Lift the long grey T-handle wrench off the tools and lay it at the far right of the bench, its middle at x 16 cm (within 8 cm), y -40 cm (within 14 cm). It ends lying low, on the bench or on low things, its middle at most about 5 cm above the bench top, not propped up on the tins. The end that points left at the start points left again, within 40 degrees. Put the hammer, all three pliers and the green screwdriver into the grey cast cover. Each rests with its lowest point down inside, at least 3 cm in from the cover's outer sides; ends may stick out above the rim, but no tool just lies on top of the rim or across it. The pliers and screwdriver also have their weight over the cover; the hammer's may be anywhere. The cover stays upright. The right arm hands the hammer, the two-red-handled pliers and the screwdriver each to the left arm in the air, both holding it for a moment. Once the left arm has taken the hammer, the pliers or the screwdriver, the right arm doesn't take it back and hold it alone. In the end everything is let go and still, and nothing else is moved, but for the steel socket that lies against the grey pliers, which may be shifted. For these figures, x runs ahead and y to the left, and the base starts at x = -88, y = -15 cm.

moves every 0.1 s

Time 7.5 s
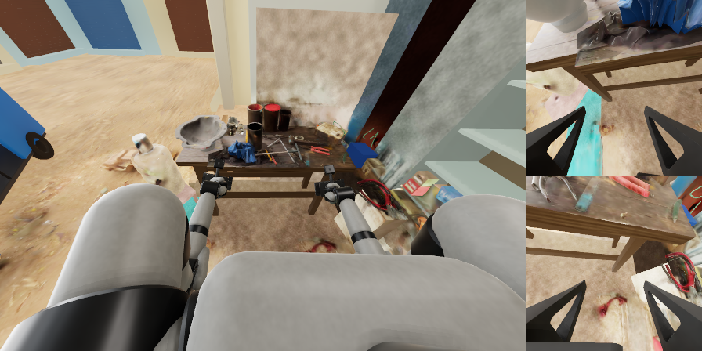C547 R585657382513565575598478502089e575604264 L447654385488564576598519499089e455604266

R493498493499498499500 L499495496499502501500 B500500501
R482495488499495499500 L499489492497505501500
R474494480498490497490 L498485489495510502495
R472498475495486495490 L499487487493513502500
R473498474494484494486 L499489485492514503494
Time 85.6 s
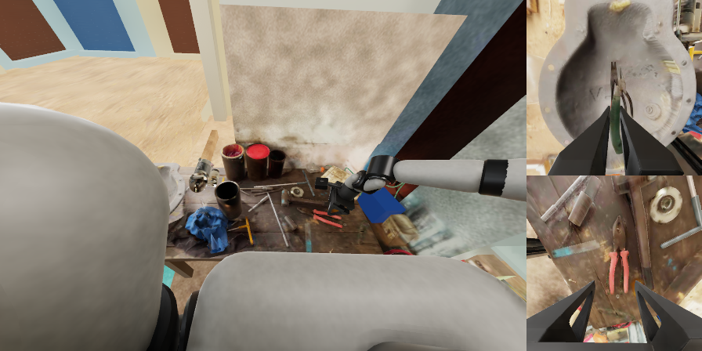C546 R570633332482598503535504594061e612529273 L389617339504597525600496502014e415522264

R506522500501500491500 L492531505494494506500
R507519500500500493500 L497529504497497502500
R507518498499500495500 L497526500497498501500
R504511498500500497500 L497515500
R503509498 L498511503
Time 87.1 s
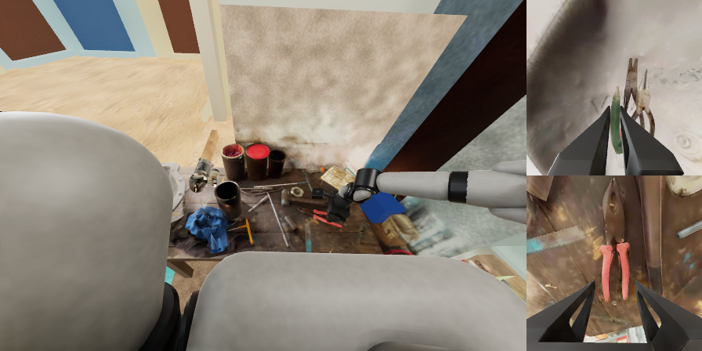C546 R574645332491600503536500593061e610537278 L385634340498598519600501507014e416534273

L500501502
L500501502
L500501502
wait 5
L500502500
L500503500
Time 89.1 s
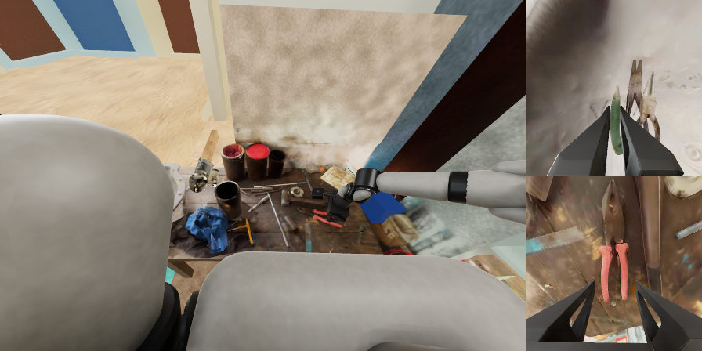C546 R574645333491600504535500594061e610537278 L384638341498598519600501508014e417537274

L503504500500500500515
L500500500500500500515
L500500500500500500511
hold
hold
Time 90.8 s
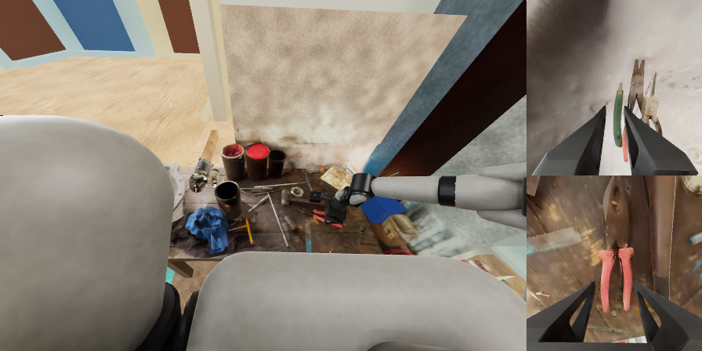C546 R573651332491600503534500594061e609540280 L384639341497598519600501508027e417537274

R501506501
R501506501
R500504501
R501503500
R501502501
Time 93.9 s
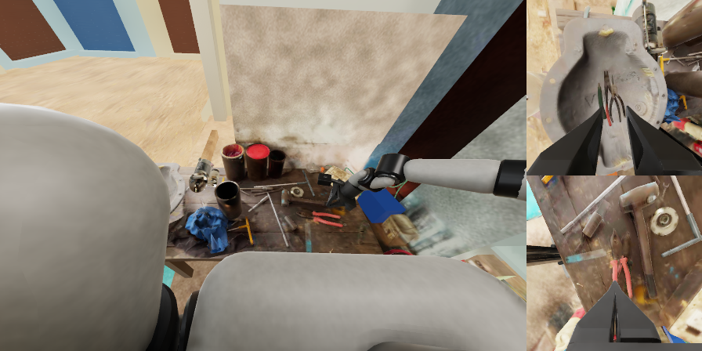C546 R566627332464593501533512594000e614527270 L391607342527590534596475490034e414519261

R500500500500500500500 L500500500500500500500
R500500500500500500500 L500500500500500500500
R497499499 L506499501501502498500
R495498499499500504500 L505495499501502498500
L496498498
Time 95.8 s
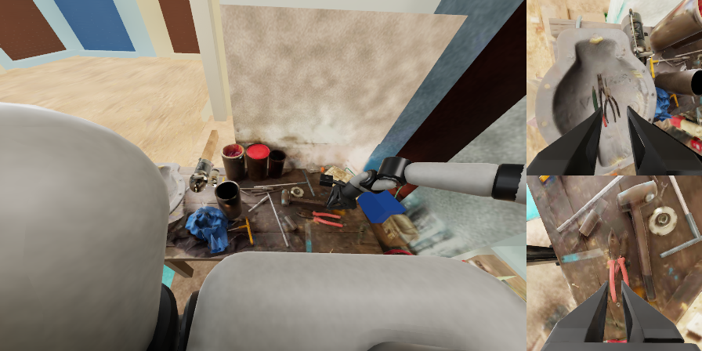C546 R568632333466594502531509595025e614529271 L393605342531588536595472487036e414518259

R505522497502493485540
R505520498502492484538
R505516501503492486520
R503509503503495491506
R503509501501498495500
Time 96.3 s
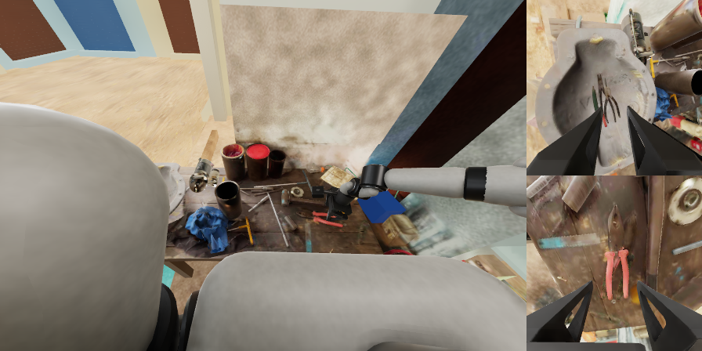C546 R570640332485599501522502597068e611532276 L393605342531588536595472487036e414518259

R505509502501499496500
R505510500501499497500
R503511497
R503511497500499497500
R503510499500499497500
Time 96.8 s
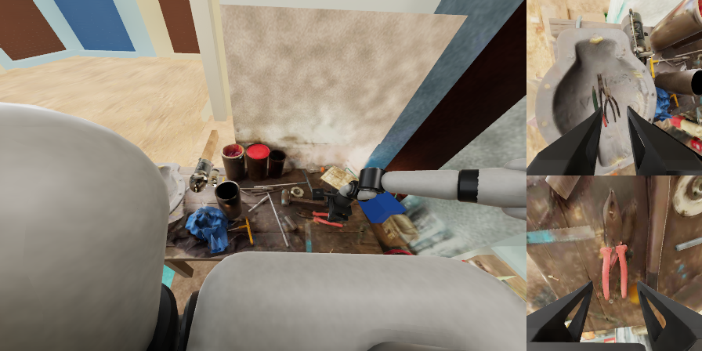C546 R572643332488599502521501598068e611534277 L393605342531588536595472487036e414518259

R501508499
R502506499
R501504500
R500502500
R500502500
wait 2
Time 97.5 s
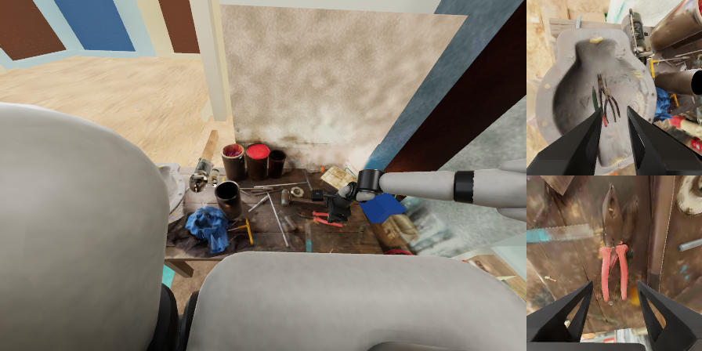C546 R573644332489599502521501598068e610535277 L393605342531588536595472487036e414518259

R500502499
hold
hold
hold
R501503500
R501506500
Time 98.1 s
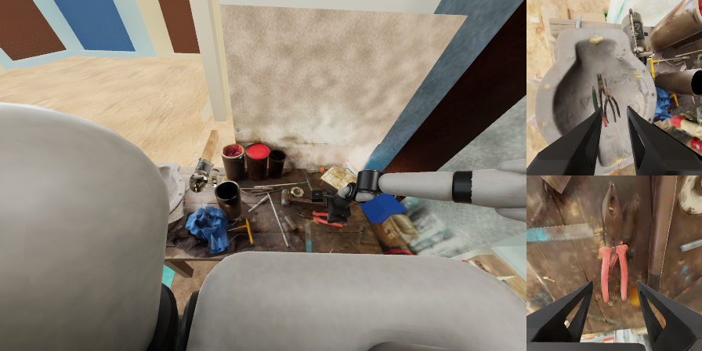C546 R573645332490599502521500598068e610535278 L393605342531588536595472487036e414518259

R500506499
R498506499500499500500
R498507500
R499506499
R499506498
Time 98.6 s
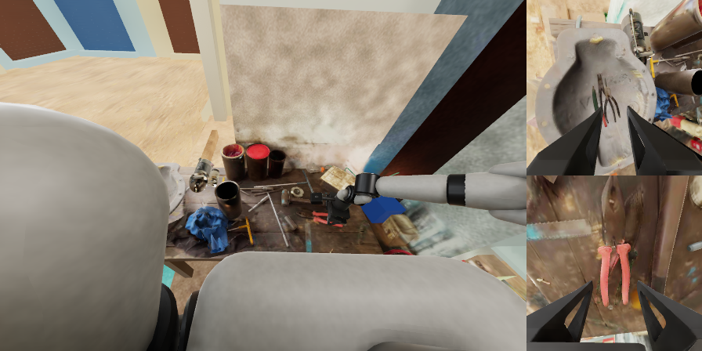C546 R574648332491600502521500598068e610537278 L393605342531588536595472487036e414518259

R499507500
R498506500
R497505500
R497504501
R498505501
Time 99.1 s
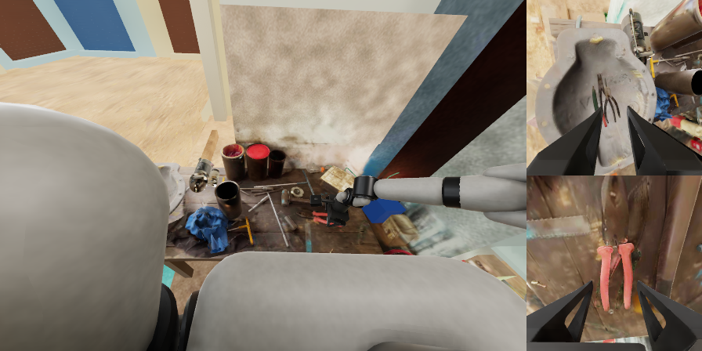C546 R574651331492600501521500598068e609539279 L393605342531588536595472487036e414518259

R497505501
R497503502
R497502502
R498501502
R498502501
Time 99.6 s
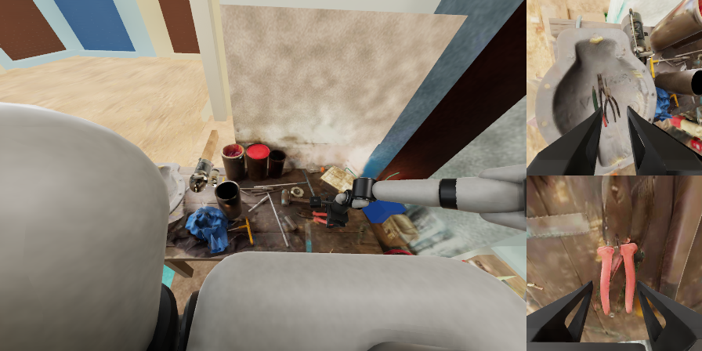C546 R574653331492600501521501598068e609540279 L393605342531588536595472487036e414518259

R497502501
R497502501
R497501502
R500500500500500500500
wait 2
R499499502
R499499502501500501460
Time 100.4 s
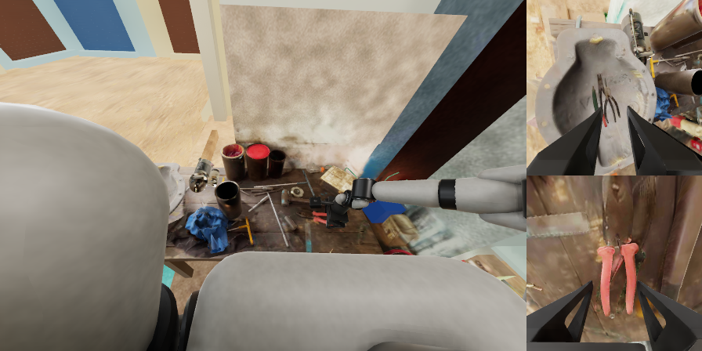C546 R574653331492600501521501598062e609540279 L393605342531588536595472487036e414518259

R499499502502499502460
R499499501501500502460
R497500500501500502460
R498500499500500501460
R499500500500500501460
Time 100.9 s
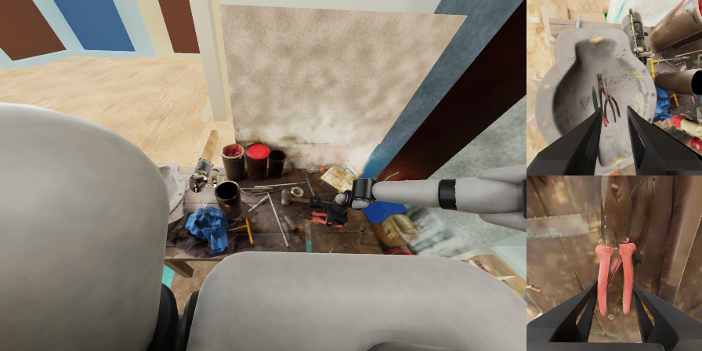C546 R574653331491600502520500598052e609540279 L393605342531588536595472487036e414517259

R499490500 L508498500
R498479499 L517495500
R499466501500500503490 L523492501
R499459504500501506490 L524491501501500499500
R501464505500501506490 L518492500
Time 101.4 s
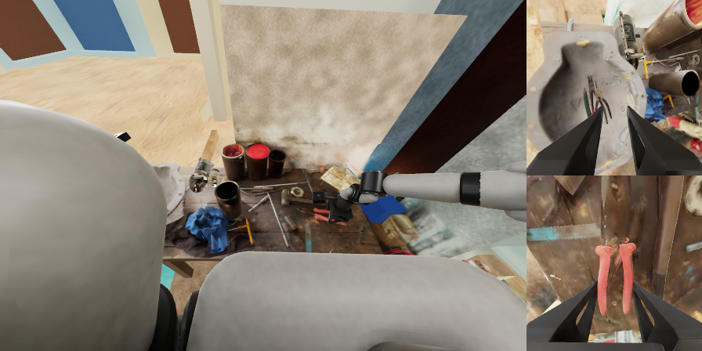C546 R573643330486599501520502598052e611533275 L401602342531588536595472487036e415515256

R495464505499502510490 L520492499503502496500
R487461505499502515490 L524491500505505493500
R489468506500501513490 L518494500504504494500
R488471505500501512490 L519492501505504492500
R481469501498502515490 L524491501507506490500
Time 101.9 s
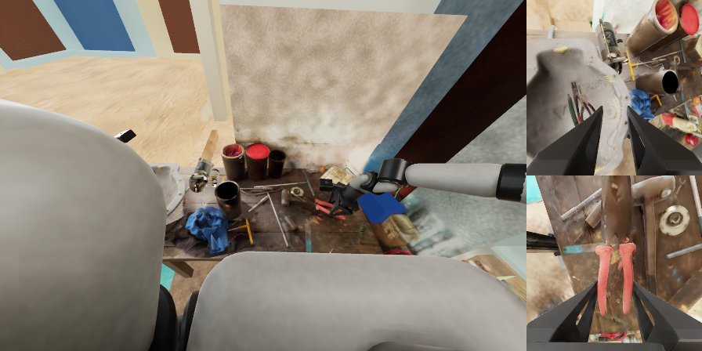C546 R567630330465594498522510597052e614527269 L410599342542582539591464478036e415513253

R482472503499501513490 L521493500506505492500
R481473506499501513490 L521493500506505492505
R475472503498502516490 L526491500507506489505
R480478503499501512490 L520494499505504492500
R481481502499500511490 L519494499505505492500
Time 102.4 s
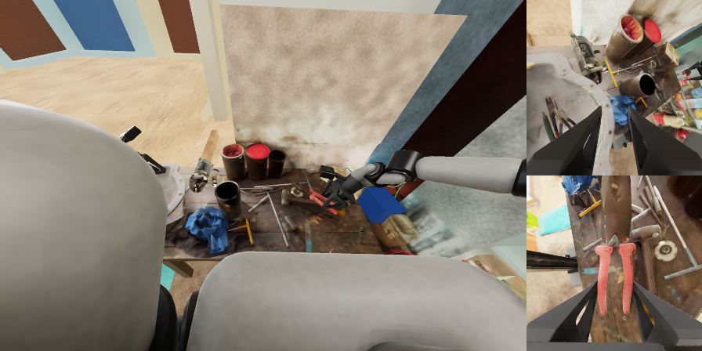C546 R558620331446584497521518596052e615525267 L421595342556571543583455465040e415512250

R475479501498501514490 L525492499507507490500
R468474503498502517490 L532490500509508487500
R467473503498501517490 L532492498508507487500
R467475502498501517490 L530492498507507487506
R466476501498501517490 L530491499508508488506
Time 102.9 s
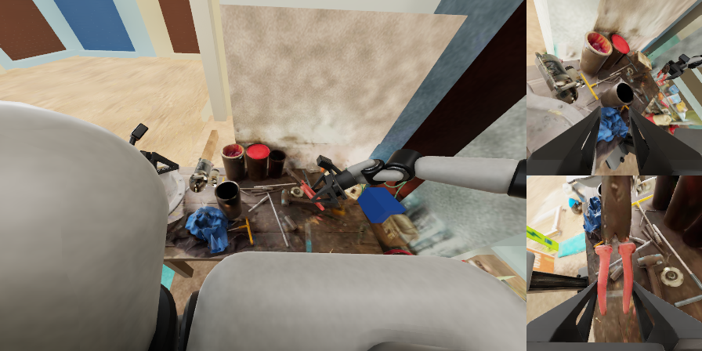C546 R545610331426567496520527594052e616527267 L435589342574551543567447448043e415512249

R464477501498501518490 L531491499508508488505
R463478501498500518490e502516505 L533492498508508487500
R461479501498500518490e501520507 L532492499508508487500
R460481499498500519490 L533492499508508487500
R460484499498501518490 L535493499508509486500
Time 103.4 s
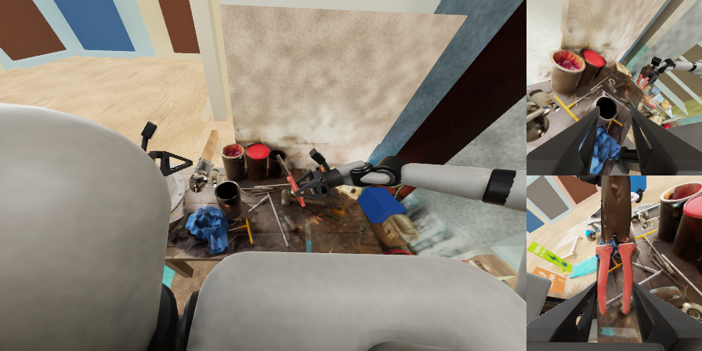C546 R529603331410543496514536592052e616535270 L449584342588529538548445432046e414514251

R460483501498501518490 L535493499508509486500
R460484503499501518490 L534494499507508487500
R461486503499501518490 L535494499507508487500
R462488503498501518490 L534495500508508487500
R463489503498502518490 L535495500508509486500
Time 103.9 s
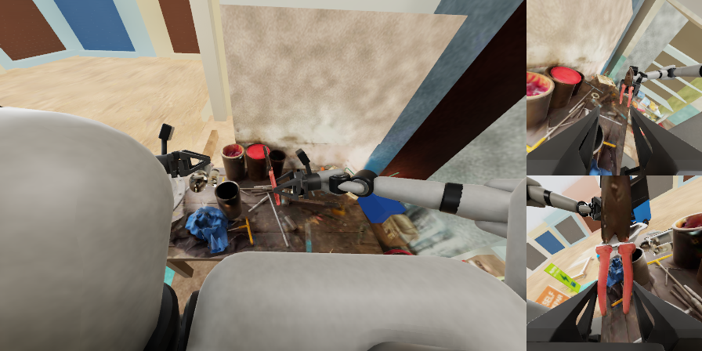C546 R510599331401516497504543590052e613547275 L465580341596505527526448419046e414521257

R476490503499501512490 L523497500504506491500
R478491503499501510490 L519498501504505492500
R479490505500502511490 L518495503506504492500
R475489504500501512490 L522496502506505491500
R485492502499500508490 L514499501503503495500
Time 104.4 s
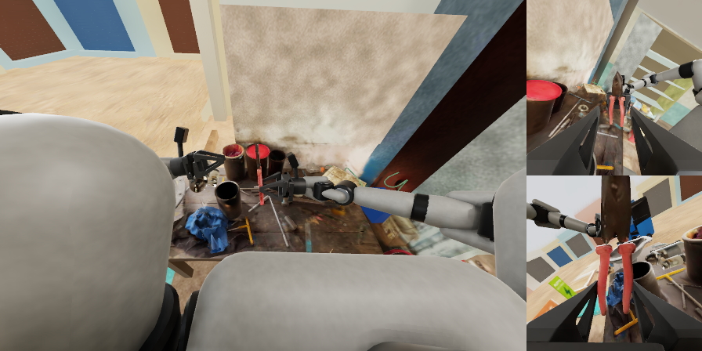C546 R500599331400500498499546589052e608558278 L475579341598491518511452413046e414527262

R487490504501500506490e495513502 L511498502502502496500
R489490506502501505490 L510498502502501497500
R487492503501500504490 L512498502502501497500
R489495500 L510499502501501497500
R490494501501500503490 L509499502501501497500e498510502
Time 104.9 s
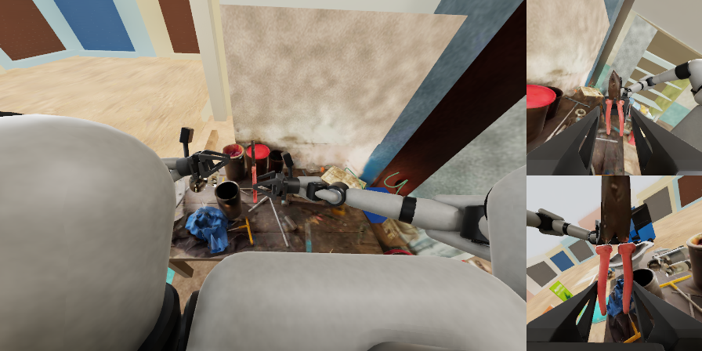C546 R495597333400495500497546589052e606562279 L478578342598487516508454412046e414529264

R491494501 L508499502e498510502
R490494501501500503490 L508502499500501498500
R491494501501500503490 L505504498
R494494501 L504502500
R497494502 L502501500
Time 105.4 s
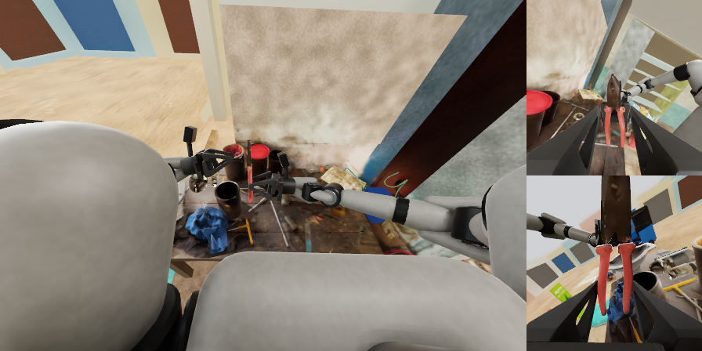C546 R492597332400493500496547588052e604564280 L480577342598484515506455411046e413531264

R499495502 L502501500
R499494502 L502501500
R499494502 L502501500
R499494502 L502501500
R499495502 L502501500
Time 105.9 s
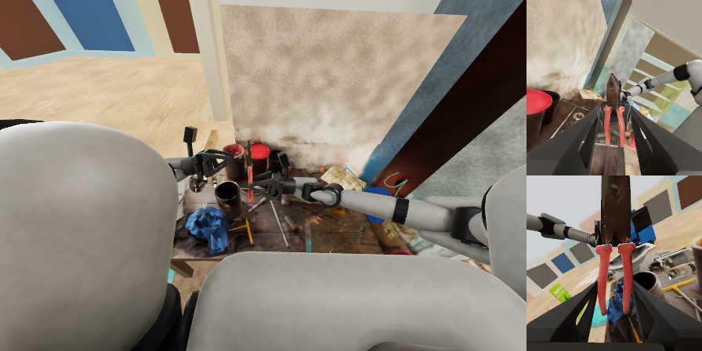C546 R492597333400492500497547588052e604565280 L481578342598484515506455411046e413531264

R499496502 L502501500
R499496501
R500497501
hold
hold
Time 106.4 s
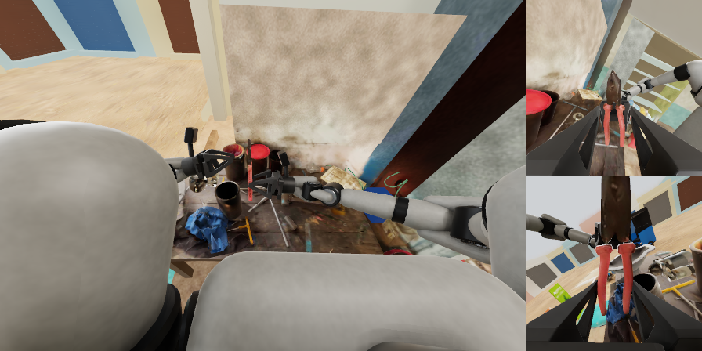C546 R492596333400492500497546589052e604564280 L481578342598484515506454411046e413532264

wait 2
L506499502501501500500
L512497503
L517495505
L517494505
L515495505
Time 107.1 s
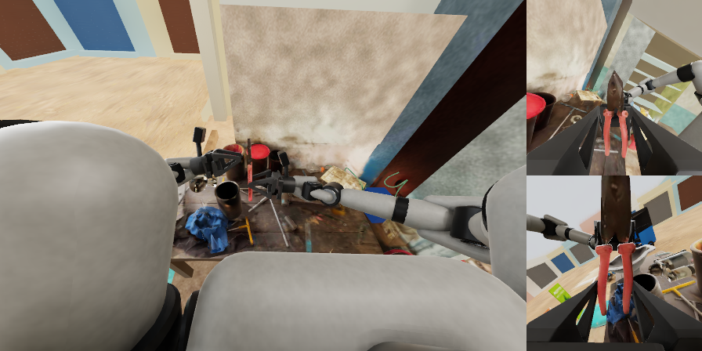C546 R492596333400492500496546589052e604564280 L487578343598484514506454411046e414533266

L509495503
L507496502
L507497502
L508496502
L508496502
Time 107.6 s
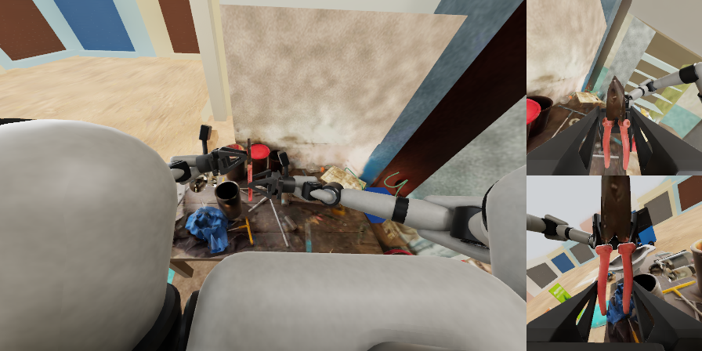C546 R492596333400492500496546589052e604564280 L491577344598484514505455411046e414534267

L507497502
L508497501
L506497501
L503498501501500500460
L500499501500500500460
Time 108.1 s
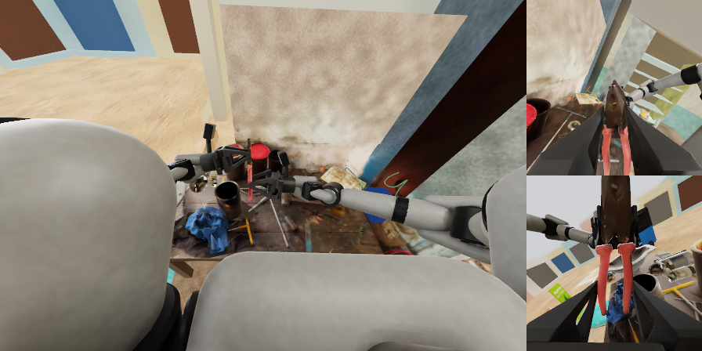C546 R492596333400492500496546589052e604564280 L494576344598483514505455411032e415534268

L500500500500500500468
L499500501500500500471
L499500501500500500471
L500499501500500500471
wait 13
R499501499500500500518
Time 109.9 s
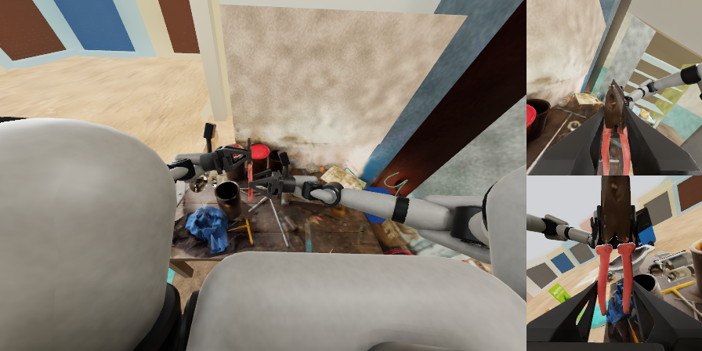C546 R492595334400492500496545589052e604564280 L494576344598484514505455411031e415534268

R499501499500500500518
R500501500500500500517
R501503502
R501503502
R500503501
R500502501
R507502501
R514503501
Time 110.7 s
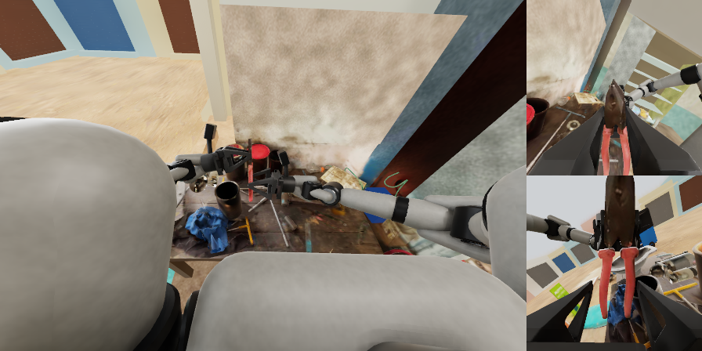C546 R492595333400491499495545589068e605564280 L494576344598484514505455411031e415534268

R521503501 L489503500
R528504503 L478506500500499501490
R528506505501501495500 L469509501496496505490
R526508506502500490500 L463511502493493510490
R523507506503499487494 L462512501491491512490
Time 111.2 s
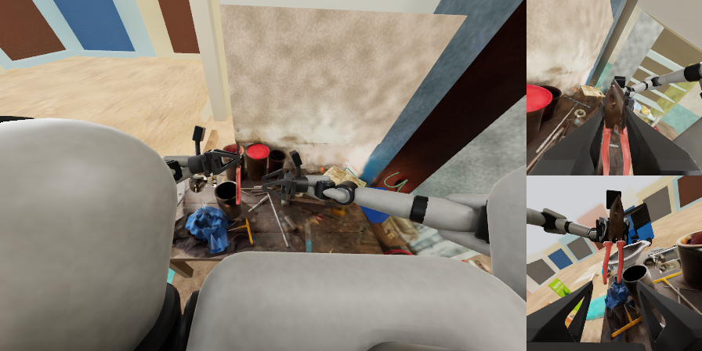C546 R503598334400499499499544590067e609558277 L483580344598493519513450414031e414530264

R521507506503498486494 L463510502492490513490
R520509507503498485492 L463509502491490514490
R520510508503498484500 L463510501491491514490
R520511509503499485494 L463509501491491514490
R520512509503499485500 L463510501491491513490
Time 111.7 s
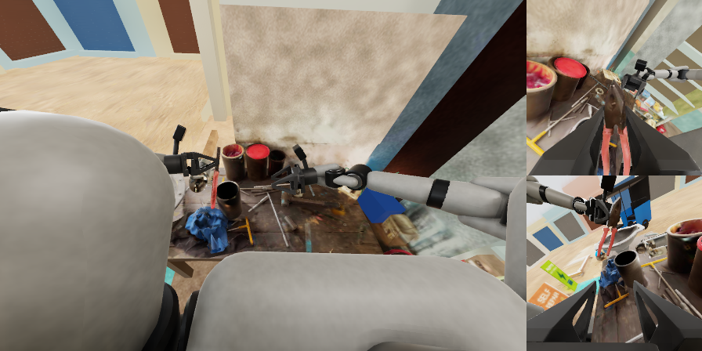C546 R511600337403522495504538592056e611549278 L466586345592520533538443427031e413521257

R521515510503499484494 L463509501491491513490
R522514510503499484500 L462510501491491514490
R521513510503500484494 L462509501491491514490
R521514510503500484500 L462508502492491514490
R521514511503499485494e500494501 L462507503492491514490
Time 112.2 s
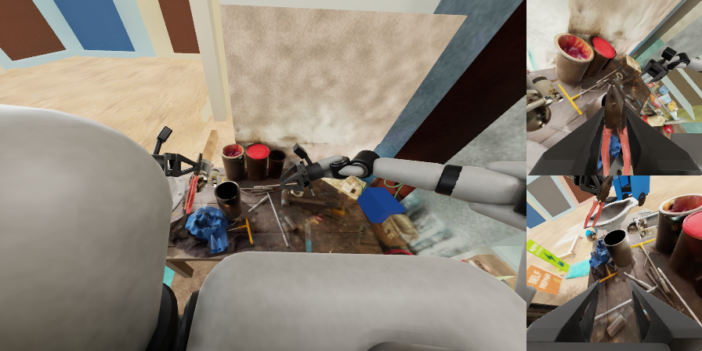C546 R520607341412547495511531595046e611542279 L449592345579547540561444445031e414515253

R521513511503499485500e500495502 L463507502492491514490
R519512510503499486494 L463507502492491514490
R519512509503499485500 L462507502492491514490
R519511511503499485494 L462507503492491513490
R517511509503499485500 L464507503492491513490
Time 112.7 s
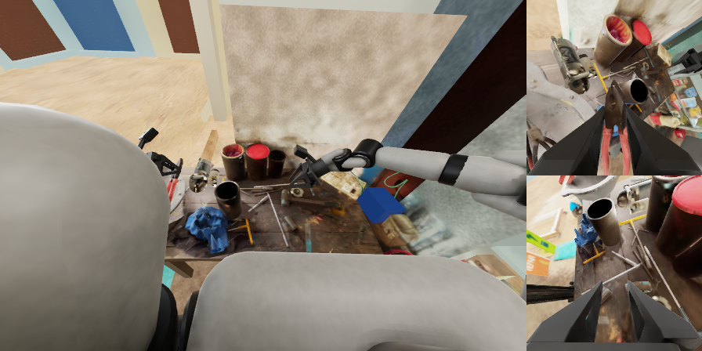C546 R530612346427568496516522596037e610539281 L430598345558570542582454465031e414514253

R517513509503499485500 L465508503492491513490
R517513509503499485500 L467508503492492513490
R517513509503499486500 L466509503492492514490
R517513508503498486500 L466510503491492514490
R517515508503499485500 L468513503491491513490
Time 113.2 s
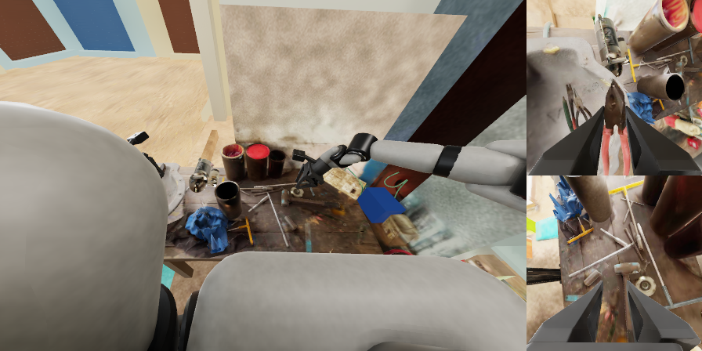C546 R538619350446584498517513598036e607537284 L412603345532588536595471485031e414516257

R516515507503499485500 L470515504492491513490
R515515507503499485500 L473520503491492513490
R516515507504499485500 L474524502490492512490e497522519
R515516507504498485500 L478529502491492512490e498526520
R514517505503498486500 L481536498490492512490
